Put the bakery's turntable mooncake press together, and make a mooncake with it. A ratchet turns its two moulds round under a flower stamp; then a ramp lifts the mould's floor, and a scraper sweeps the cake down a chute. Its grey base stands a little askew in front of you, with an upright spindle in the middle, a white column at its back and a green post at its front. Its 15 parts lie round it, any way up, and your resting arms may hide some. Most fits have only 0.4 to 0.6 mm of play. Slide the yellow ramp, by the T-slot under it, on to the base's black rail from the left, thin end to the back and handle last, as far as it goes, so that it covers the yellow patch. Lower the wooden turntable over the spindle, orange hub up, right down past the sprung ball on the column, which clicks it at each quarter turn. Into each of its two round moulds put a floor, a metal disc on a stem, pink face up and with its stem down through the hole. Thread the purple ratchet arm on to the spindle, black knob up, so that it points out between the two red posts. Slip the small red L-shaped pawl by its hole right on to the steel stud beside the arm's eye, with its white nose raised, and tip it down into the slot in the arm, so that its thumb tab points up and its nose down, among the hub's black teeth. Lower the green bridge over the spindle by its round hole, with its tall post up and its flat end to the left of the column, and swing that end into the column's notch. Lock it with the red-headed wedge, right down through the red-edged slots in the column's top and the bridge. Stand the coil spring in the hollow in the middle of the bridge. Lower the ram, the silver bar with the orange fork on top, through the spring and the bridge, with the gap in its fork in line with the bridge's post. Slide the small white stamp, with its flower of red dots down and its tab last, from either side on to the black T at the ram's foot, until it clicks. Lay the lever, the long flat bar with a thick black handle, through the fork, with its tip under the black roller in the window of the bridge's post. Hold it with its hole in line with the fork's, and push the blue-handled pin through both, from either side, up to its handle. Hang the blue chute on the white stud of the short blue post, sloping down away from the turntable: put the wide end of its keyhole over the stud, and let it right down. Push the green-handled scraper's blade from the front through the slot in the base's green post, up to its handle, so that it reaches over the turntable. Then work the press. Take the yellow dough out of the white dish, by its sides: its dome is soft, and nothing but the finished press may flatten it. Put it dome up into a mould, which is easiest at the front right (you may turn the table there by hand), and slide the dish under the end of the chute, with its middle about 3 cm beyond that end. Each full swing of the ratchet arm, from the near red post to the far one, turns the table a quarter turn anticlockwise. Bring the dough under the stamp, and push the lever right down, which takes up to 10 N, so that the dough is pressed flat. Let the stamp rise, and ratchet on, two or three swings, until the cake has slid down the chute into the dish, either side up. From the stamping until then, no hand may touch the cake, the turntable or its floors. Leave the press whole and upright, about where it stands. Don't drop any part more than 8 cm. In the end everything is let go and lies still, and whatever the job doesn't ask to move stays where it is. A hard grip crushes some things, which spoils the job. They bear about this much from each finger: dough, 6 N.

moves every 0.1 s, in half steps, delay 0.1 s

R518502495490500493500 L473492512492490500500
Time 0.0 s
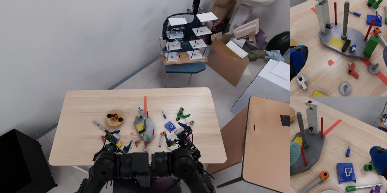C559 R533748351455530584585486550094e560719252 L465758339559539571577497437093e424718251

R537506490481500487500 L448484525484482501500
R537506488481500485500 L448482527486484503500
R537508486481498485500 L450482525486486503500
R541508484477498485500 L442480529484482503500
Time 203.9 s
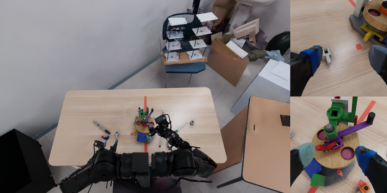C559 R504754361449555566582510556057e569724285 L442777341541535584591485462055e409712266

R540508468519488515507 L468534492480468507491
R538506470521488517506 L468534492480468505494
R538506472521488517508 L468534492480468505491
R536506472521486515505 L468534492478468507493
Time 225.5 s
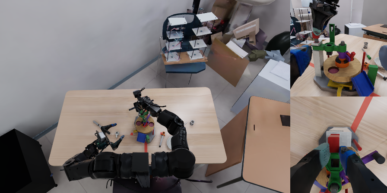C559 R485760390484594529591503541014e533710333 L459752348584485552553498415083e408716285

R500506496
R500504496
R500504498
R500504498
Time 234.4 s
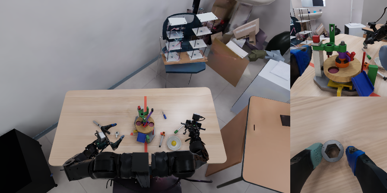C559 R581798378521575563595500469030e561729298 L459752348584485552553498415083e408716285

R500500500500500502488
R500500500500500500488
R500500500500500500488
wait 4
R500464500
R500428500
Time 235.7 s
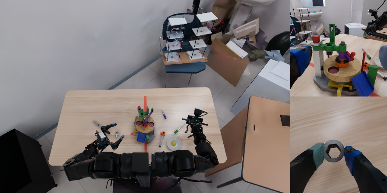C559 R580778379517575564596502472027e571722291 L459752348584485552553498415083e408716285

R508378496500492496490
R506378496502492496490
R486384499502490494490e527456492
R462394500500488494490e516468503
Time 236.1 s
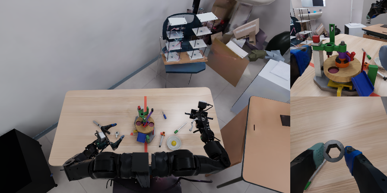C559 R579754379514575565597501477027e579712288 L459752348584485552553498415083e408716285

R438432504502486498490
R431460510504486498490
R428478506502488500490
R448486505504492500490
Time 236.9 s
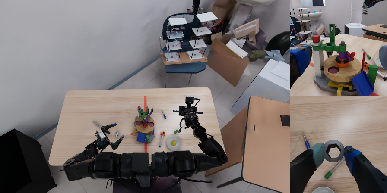C559 R557742379508575566599498490027e577714294 L459752348584485552553498415083e408716285

R442492507504490502490
R436494506504492500490e464536526
R416498505502488502490e452544531
R434498504502490506490
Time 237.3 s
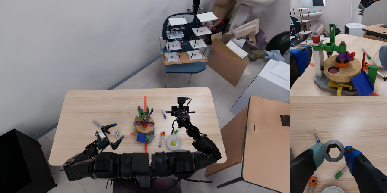C559 R545742380505574567600498495027e572719299 L459752348584485552553498415083e408716285

R436496504502490504490
R434494506502492500490
R418496505502488502490e444534531
R442492507502490502490e449534517
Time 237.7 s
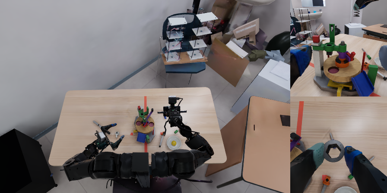C559 R533742381500574567600498502027e566723304 L459752348584485552553498415083e408716285

R438498502500492506490
R432500502500492502490
R418500503500488502490
R442496505502492502490e447522511
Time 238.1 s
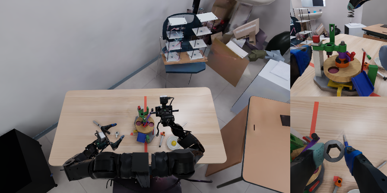C559 R520742381495574567600499508027e556728308 L459752348584485552553498415083e408716285

R444494505502492502490e440524507
R430502502500492504490
R416506499498488504490
R440500501500492502490
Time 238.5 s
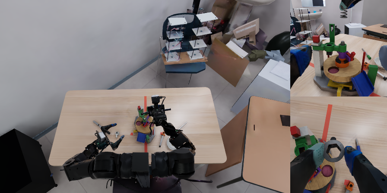C559 R508741382491573567599499514027e546731310 L459752348584485552553498415083e408716285

R444498503502492502490e446512501
R434504504502490500490e440512499
R416514499498488504490
R444510497498490502490
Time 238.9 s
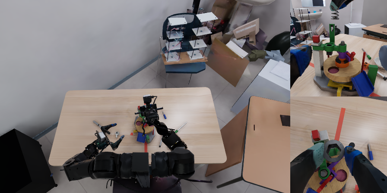C559 R496742383487573567598499520027e537732312 L459752348584485552553498415083e408716285

R472528500500490500490
R488544503502490500490
R494560496496490500490
R498554492496492498490
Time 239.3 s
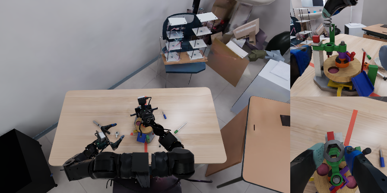C559 R489746384481571567596500527027e534733311 L459752348584485552553498415083e408716285

R500544494498494498490
R500530496
R502526496
R502522496
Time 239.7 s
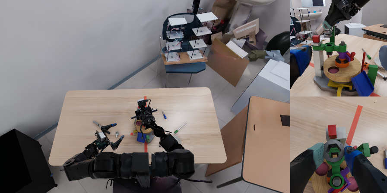C559 R488753384479572567595499530027e535734308 L459752348584485552553498415083e408716285

R502524496
R500522496
R502522496
R500522496498498500490
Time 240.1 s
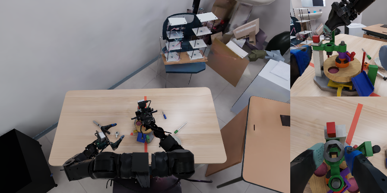C559 R488756384480572567595499530027e535735307 L459752348584485552553498415083e408716285

R500520496
R502514496
R502508496
R502506496
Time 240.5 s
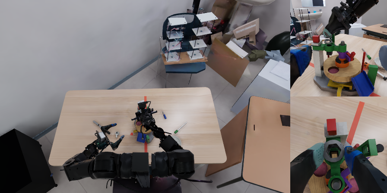C559 R488758384479572566595499531027e535735306 L459752348584485552553498415083e408716285

R502504498
R502504498
R502504498
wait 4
R500502498498498500490
R502502498496496502490
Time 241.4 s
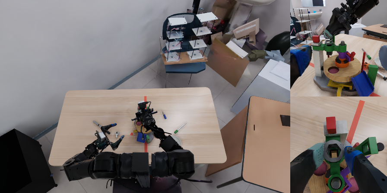C559 R488759383479573565595499531027e535735306 L459752348584485552553498415083e408716285

hold
hold
hold
hold
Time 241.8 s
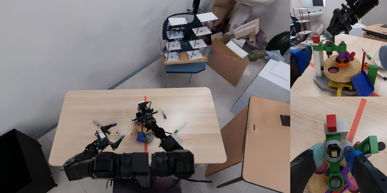C559 R489760383478573564594500533027e536735306 L459752348584485552553498415083e408716285

R498504500
R496510500500502500490
R496510500
R494506498
R496504496
R498504496
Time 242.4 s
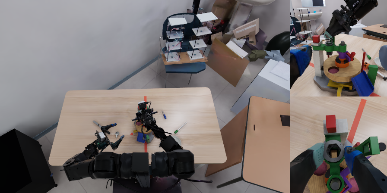C559 R488760383478573565595500532027e536735306 L459752348584485552553498415083e408716285

R498504496
R496504496
R496504496
R498504496
hold
R500500500
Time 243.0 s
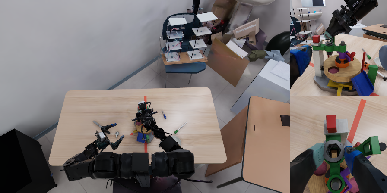C559 R488760383478573565595500532027e535735306 L459752348584485552553498415083e408716285

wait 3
R500500496
R500502492496498500490
R502504494
R502508496
R502508496
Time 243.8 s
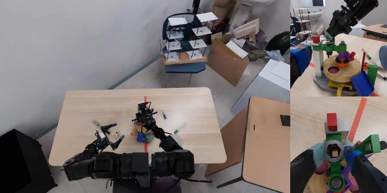C559 R488761383478573564595500532027e535736306 L459752348584485552553498415083e408716285

R502506496
R502504496
R502504496
R502504496
R502504496
R502504498
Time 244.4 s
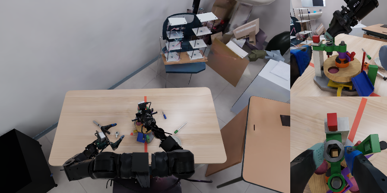C559 R488761383477573564595501533027e536736306 L459752348584485552553498415083e408716285

R500500500500500500490
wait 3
R500500500500502498490
R498502498498502496490
R498504498
R498508498
R498506496
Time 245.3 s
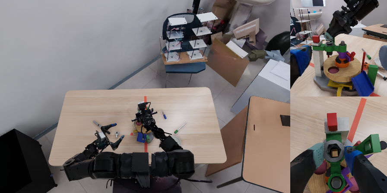C559 R488761383478573565595499532027e535736306 L459752348584485552553498415083e408716285

R498506496
R498506498
R498504498
R498506496
R498506498
R498504498
R498502498
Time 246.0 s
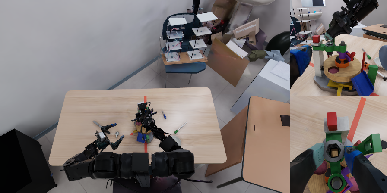C559 R488761383479573565595499532027e535736306 L459752348584485552553498415083e408716285

hold
hold
R498502498500500500514
R500502498500500500511
R500498502502500502507
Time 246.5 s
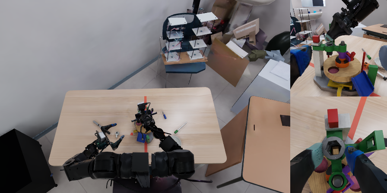C559 R488763381479576562595499532033e535736306 L459752348584485552553498415083e408716285

R501484514508500502500
R501486512508500500500
R502490508
R502494504
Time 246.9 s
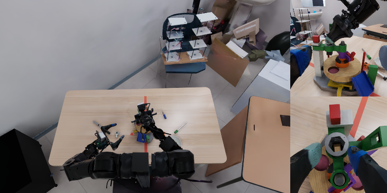C559 R488763381479575562595500533037e535736305 L459752348584485552553498415083e408716285

R502496504
R502496504
hold
hold
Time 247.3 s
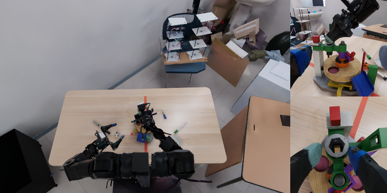C559 R488763381479575563595500533037e535736305 L459752348584485552553498415083e408716285

R507480484
R512460465
R534470460492506502500
R556492459484510501500
R558500471486512499500
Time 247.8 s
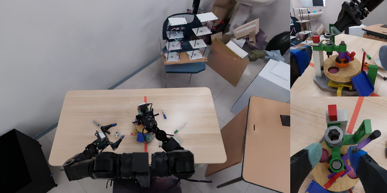C559 R492756376480576562595500530037e539736304 L459752348584485552553498415083e408716285

R559510477482512501500
R565520480478514501500
R571522484480516499500e515502481
R565528482476518501500e511502483
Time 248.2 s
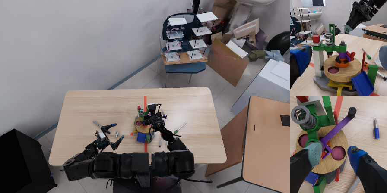C559 R505758373486583554598503521037e545736302 L459752348584485552553498415083e408716285

R563534478472520502500
R547526483480514501500
R549532483478516501500
R553542477470520502500
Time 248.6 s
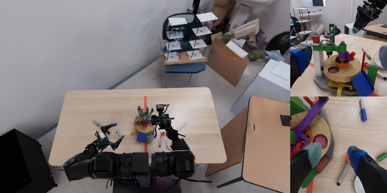C559 R516762370490590543599506509037e547735300 L459752348584485552553498415083e408716285

R556550475468524500500
R543552476468524500500
R529556478468522502500
R521558479468522502500
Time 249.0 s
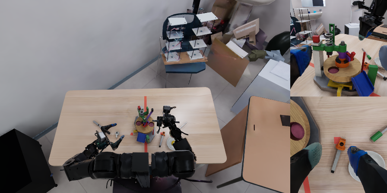C559 R527773365496597524599506492037e548735300 L459752348584485552553498415083e408716285

R505556482470522502500
R493550486474518504500
R487540489480514505500
R488532491486512503500
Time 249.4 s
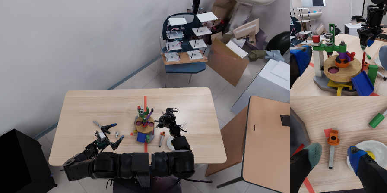C559 R530784361497600505597504477037e545735303 L459752348584485552553498415083e408716285

R486526493488508503500
R488522495490506501500
R488516497492506502500
R490514497494506502500
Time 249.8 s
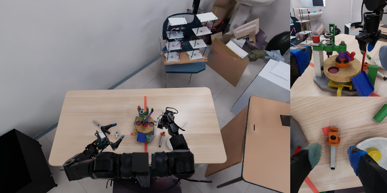C559 R529789359497600497596502471037e543735305 L459752348584485552553498415083e408716285

R490514497494504502500
R490514495494504504500
R490514495494506504500
R490508497
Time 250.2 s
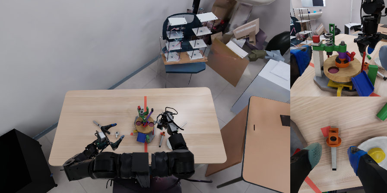C559 R528792358497600493595501467037e541734306 L459752348584485552553498415083e408716285

R490502499
R492500502
R494500500
R494500500
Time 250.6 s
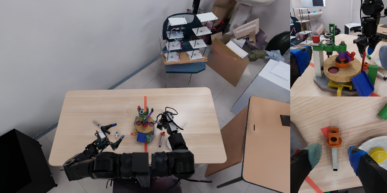C559 R528793358496600492594501466037e541734307 L459752348584485552553498415083e408716285

R494500500
hold
hold
hold
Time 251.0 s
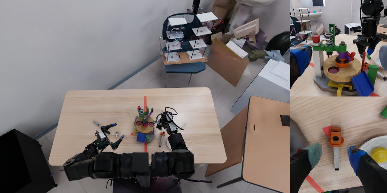C559 R527793358496600492594502466037e540734307 L459752348584485552553498415083e408716285

hold
R500514496
R498528494500498500500
R498528492
R497524490
R498522492
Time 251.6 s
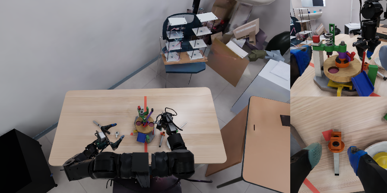C559 R527796359496600493594502466037e539735307 L459752348584485552553498415083e408716285

R498522492
R498518492
R498516494
R500518494
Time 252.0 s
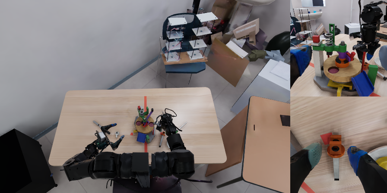C559 R527800358496600493594502466037e538735307 L459752348584485552553498415083e408716285

R500514496
R498508496
R498506498
R500504498500498500470
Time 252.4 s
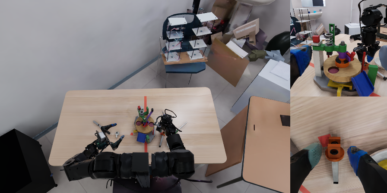C559 R527802357496600492594501466037e538735307 L459752348584485552553498415083e408716285

R500502498500498500470
R500500500500500500483
R500502500500500500492
R500502500500498500492
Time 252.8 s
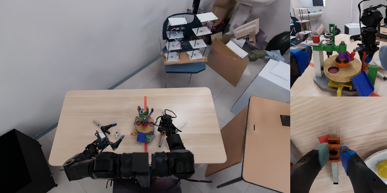C559 R527802357496600492594501466016e537735307 L459752348584485552553498415083e408716285

R500500500500498500492
hold
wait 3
R502466502504500500490
R502432504508498500490
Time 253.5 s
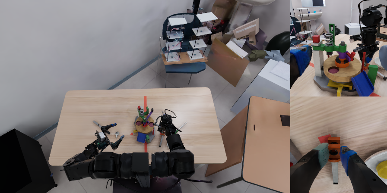C559 R526801357495600492594502467016e538735306 L459752348584485552553498415083e408716285

R509422511522492499490
R515428513532488498490
R518434509534486498490
R516434509534486498490
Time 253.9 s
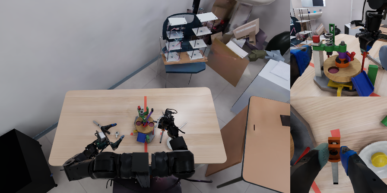C559 R526786361493599510596509474016e543736301 L459752348584485552553498415083e408716285

R512434509534486498490
R505436512534486500490e512504463
R497438512534486500490e506504466
R491440512536488500490
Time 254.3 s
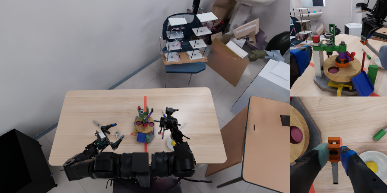C559 R527771365491594534598514487016e548736295 L459752348584485552553498415083e408716285

R483442511536486500490
R483444511534486500490
R477444513534486500490
R473446514534486502490
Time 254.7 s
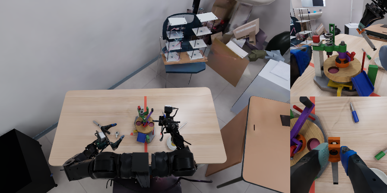C559 R523758370486582556599516501016e548737290 L459752348584485552553498415083e408716285

R467448514534486502490
R461452512534486500490
R453454511534486500490
R449454511532484502490
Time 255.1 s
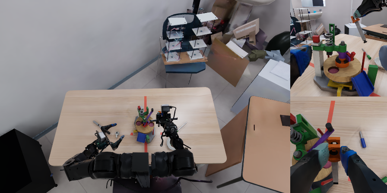C559 R516746374480564574598515514016e548737287 L459752348584485552553498415083e408716285

R445454513534484502490
R443454515536486502490
R437462514532486502490
R439468513528488502490
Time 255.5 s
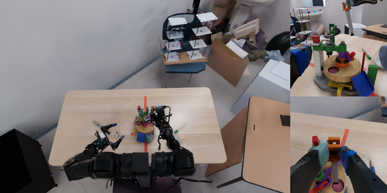C559 R505736377471543585596510528016e546738287 L459752348584485552553498415083e408716285

R455476509520490501490
R463478510518492501490
R467478512518494499490
R467480508516494499490
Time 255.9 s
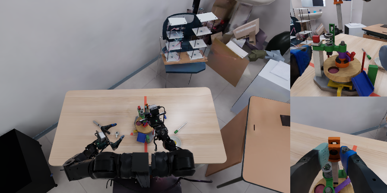C559 R496731379465530589593506535016e543739288 L459752348584485552553498415083e408716285

R474482506512496501490
R480486507510496501490
R484488505508496500490
R488498503506498500490
